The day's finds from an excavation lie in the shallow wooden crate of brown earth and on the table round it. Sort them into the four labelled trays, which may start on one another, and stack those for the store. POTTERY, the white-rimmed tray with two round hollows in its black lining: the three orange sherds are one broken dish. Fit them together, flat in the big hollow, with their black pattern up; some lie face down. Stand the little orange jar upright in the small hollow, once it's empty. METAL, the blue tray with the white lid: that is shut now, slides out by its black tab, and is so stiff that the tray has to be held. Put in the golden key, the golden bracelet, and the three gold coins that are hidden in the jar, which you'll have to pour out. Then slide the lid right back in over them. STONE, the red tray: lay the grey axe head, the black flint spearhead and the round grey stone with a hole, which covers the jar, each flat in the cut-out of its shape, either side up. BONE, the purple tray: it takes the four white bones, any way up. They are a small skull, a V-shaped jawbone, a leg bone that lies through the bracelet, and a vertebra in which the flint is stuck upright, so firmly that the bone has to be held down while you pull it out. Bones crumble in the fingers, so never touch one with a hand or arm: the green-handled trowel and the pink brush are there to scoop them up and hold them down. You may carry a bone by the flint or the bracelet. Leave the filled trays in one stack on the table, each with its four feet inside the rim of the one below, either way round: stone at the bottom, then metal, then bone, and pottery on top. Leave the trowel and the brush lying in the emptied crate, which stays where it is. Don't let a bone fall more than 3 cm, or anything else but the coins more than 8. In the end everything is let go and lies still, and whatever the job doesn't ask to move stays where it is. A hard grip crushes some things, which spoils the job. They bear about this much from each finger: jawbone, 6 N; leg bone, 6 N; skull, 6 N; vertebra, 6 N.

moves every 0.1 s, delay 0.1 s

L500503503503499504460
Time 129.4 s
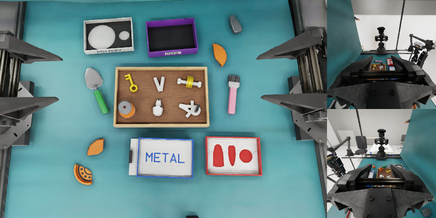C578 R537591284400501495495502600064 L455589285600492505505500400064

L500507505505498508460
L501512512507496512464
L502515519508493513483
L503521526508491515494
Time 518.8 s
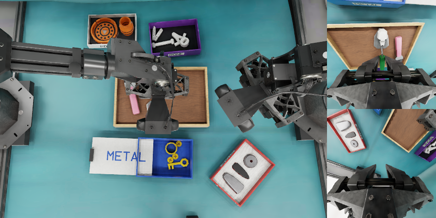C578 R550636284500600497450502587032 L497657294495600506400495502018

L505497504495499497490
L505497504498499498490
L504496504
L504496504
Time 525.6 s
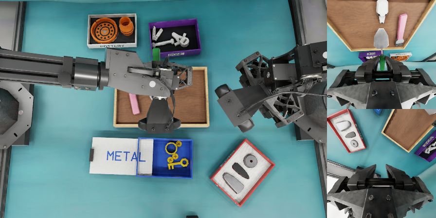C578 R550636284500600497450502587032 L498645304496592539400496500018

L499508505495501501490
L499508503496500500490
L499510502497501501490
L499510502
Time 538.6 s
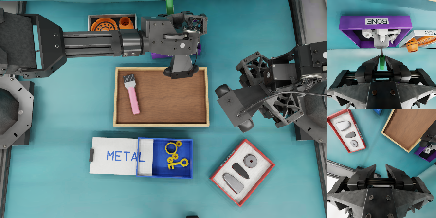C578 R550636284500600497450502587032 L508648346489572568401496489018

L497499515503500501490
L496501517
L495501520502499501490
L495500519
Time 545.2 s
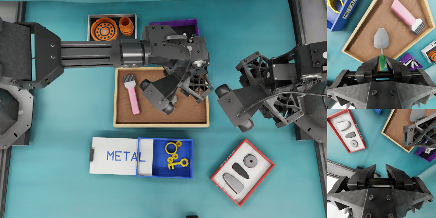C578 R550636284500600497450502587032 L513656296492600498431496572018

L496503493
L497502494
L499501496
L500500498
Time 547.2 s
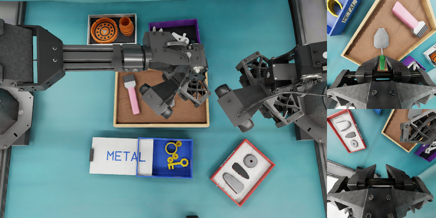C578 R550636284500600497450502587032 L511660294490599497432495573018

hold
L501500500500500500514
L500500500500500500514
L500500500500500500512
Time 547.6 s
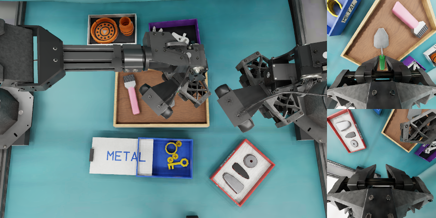C578 R550636284500600497450502587032 L511660294490599497432495573024

hold
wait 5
L500496500
L500493500
L501481499
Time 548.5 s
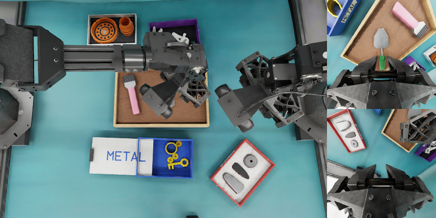C578 R550636284500600497450502587032 L511660294489599497432495573031

L502470500
L503468501
L504470500
L504478500
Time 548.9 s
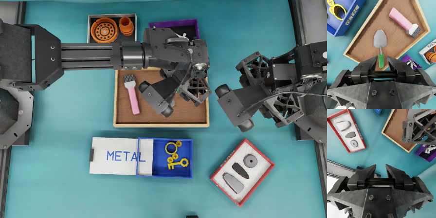C578 R550636284500600497450502587032 L511655294488599497432494573031

L503484500
L503487500
L503489500
L504489499
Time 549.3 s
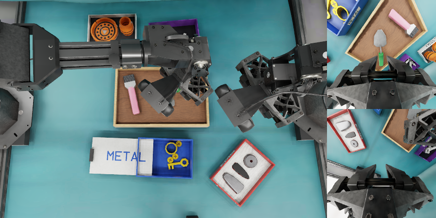C578 R550636284500600497450502587032 L511653294488599497432494573031

L503489500
L502491500
L502494500
hold
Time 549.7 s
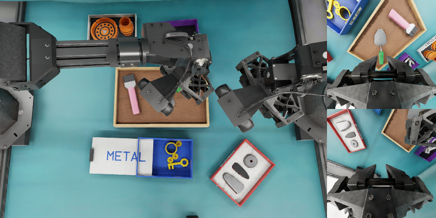C578 R550636284500600497450502587032 L511651294489599497432495573031

hold
hold
hold
R500500500500500500486 L498500499500498499474
R500500500500500500486 L497500497501496499474
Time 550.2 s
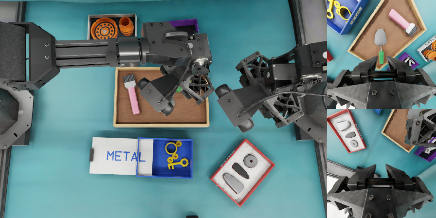C578 R550636284500600497450502587029 L512650294490599497432495573026

R500500500500500500492 L491502494502491498485
L487505492503487496500
L483505487503484495500
L481505485504483494505
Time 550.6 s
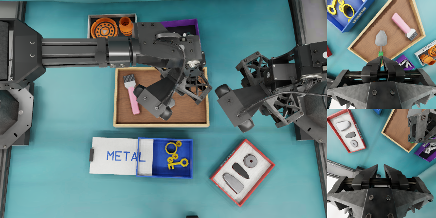C578 R550636284500600497450502587019 L510649293495600499423497564000

L479506485503482493505
L478506485503481492505
L478507486502481492505
L478508486502481493505
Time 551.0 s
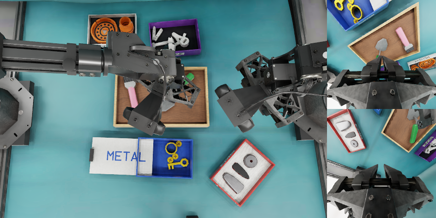C578 R550636284500600497450502587019 L504648289506600503410504544000

L478508486501481493505
L478509485501481493500
R495501497500501501500 L478509486500481492500
R491503495500502502500 L477510486500482492500
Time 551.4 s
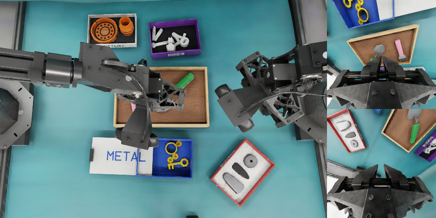C578 R550637284500600497450502587019 L498648285516598507403514520001

R478506490500505504500 L478509486499483492500
R468509485500508505500 L478510487498483492500
R472506486500506505500 L484510490499488495500
R471507486500506505500 L486510492499491496500
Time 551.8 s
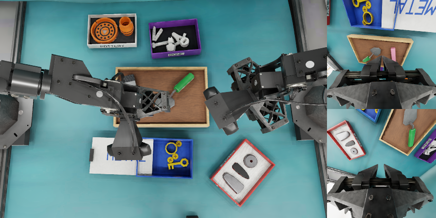C578 R544640282497600498457501590019 L492647281526596510404526499001

R466508485499508506500 L485511493499490497500
R461509483499509507500 L484510492498489496500
R471505487499506506500 L487511494499492498500
R470505487499507506500 L487511494498492497500
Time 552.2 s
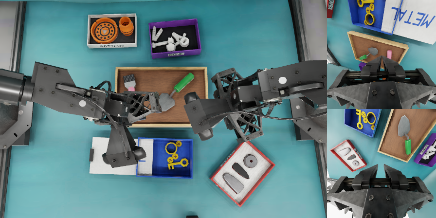C578 R533643277491600498467499594019 L488647279532594511407533486001

R466507485499510506500 L486511493498491497500
R461508482499511507500 L485510491497489496500
R471505486499507505500 L488511493498493498500
R470505486499507506500 L489512495496494498500
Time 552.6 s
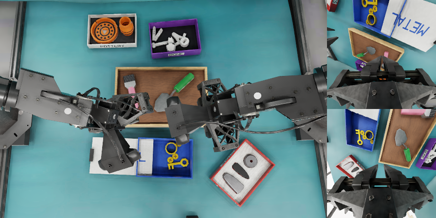C578 R523647273486599498479499598019 L484646277537592513411539474001

R466505485498510507500 L488513495493493498500
R461507482497511507500 L487511495491491497500
R471503485498507506500 L489512497493493499500
R471503486498507506500 L488512497491492499500
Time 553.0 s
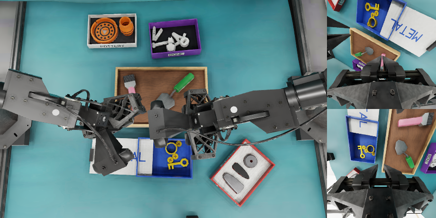C578 R513651269480598498492500600019 L482646275541591508416541465001

R466503484497510507500 L487512496487489498500
R471502486498508506500 L489511498489490498500
R477499489499505505500 L488512497488488498500
R482498491499503505500 L486512494486486497500
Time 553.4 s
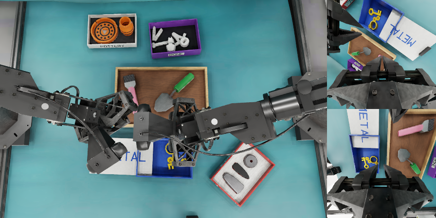C578 R504654265476597499503502600019 L479646273546589501422540453001

R487495493499502504500 L483512492484485496500
R492493494499500503500 L482512491483485495500
R495493497 L481512491483484495500
R496493496 L481513492484483495500
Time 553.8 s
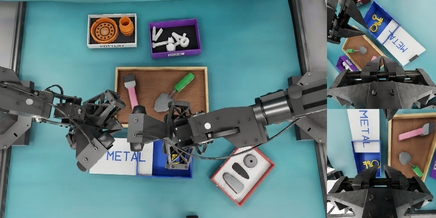C578 R501655264474597499506503600019 L474646269554584491434535434001

R496492497 L481513492485483496500
R496492497 L479513490485483496500
R497494497 L477514488485483496500
R499495497 L475514488486483496500
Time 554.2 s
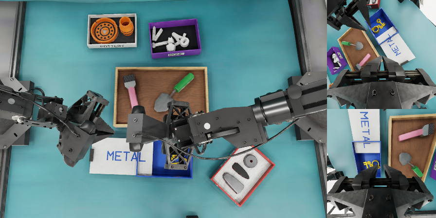C578 R500655263474596498506503600019 L468646267564576488452526416001

R499494498 L475515488488484497500
R500496498 L474516488489485497500
R499495500 L474516489491485499500
R499496500 L473517490492485500500
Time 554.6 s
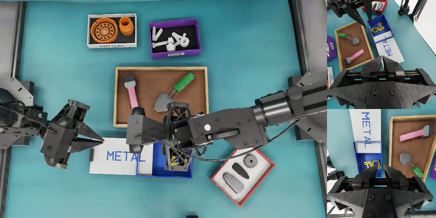C578 R500655263473596498505503600019 L460647262573567487469515406001

L473518492494487501500
L474517494497489500500
L481516499499492502500
L482515500501493502500
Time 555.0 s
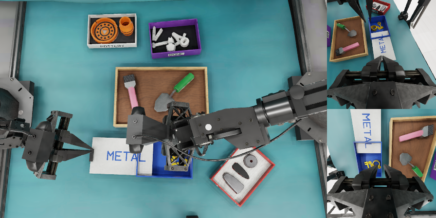C578 R500654263473596498505504600019 L453648257577563490482506402001

L483516503502493502500
L482515500502494502500
L484515501503494502500
L487515503504494503500
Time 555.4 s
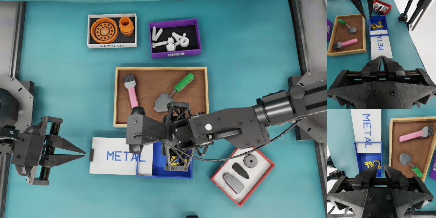C578 R500654263472596498505504600019 L449649254579561493489502401001

L488516504505494503500
L488516504505494503500
L491514505505496502500
L493512504503497501500
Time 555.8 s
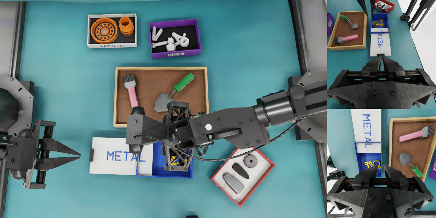C578 R500654263472596498505504600019 L445650253579561498495502400001

L493513505502498501500
L494513505503499502500
L494513507505500502500
L495514508506500503500
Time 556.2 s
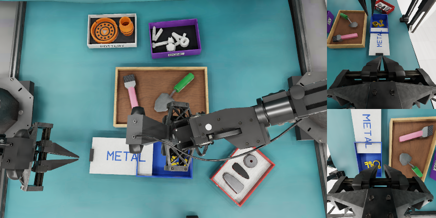C578 R500654263472596498505504600019 L444650252580560497498498400001

L495514508506500503500
L496513508506500503500
L496513508506500503500
L497510507505500502500
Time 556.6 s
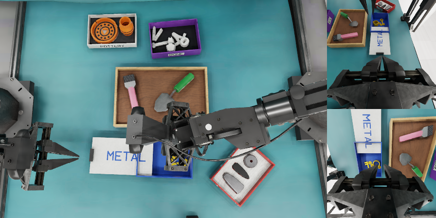C578 R500654263472596498505504600019 L444651253579561499498500400001

L498505505503500501500
L499503503
L499502501
hold
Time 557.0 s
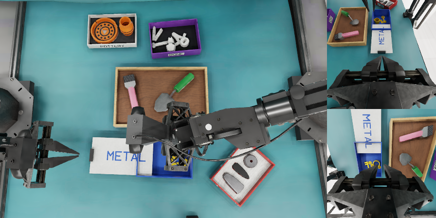C578 R500654263472596498505504600019 L443653254578562501498503400001

hold
hold
R500504501 L502503500
R498507502500501501500 L504506501
R498513502 L506509502
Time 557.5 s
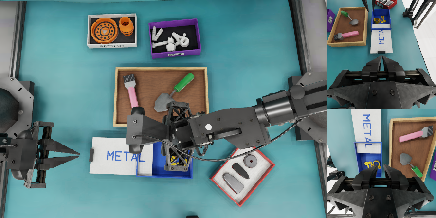C578 R499654263472596498505504600019 L443653254578562500497504400001

R500518503 L507512503
R502522503501501497500 L506512503
R504520503501502496500 L504508503
R504519503500502497500 L504505502
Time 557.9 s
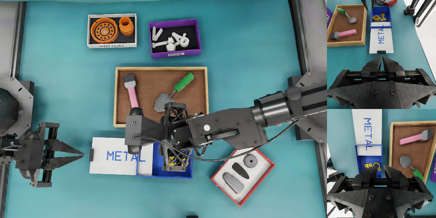C578 R498655263470595498504503600019 L445657254578563500497504400001

R503518503 L505506503
R503520503500501497500 L506506502
R505520504500501496500 L506504502
R505518502500501496500 L506502501
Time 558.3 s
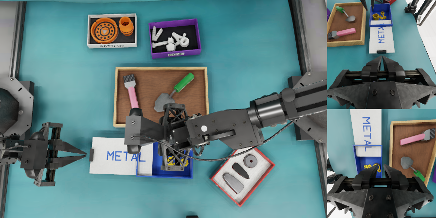C578 R497657263469595498505504600019 L446659254578563500497505400001

R505518503501501497500 L506502501
R505516502501501497500 L505501500
R505514502501501497500 L505499500
R505513502500501497500 L505497500
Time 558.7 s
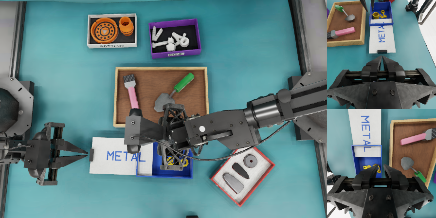C578 R497659263469595498505503600019 L446661255578563500496505400001

R506513502500501497500 L505497500
R506513501500501497500 L504497500
R506513502500501497500 L504497500
R505509502 L503498500
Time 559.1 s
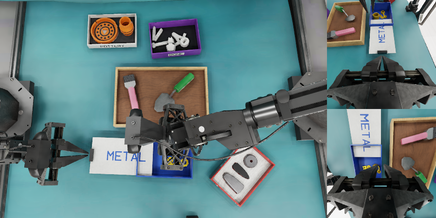C578 R497660263470595498505503600019 L447661255578563501497505400001

R503506501 L502498499
R501503502
hold
hold
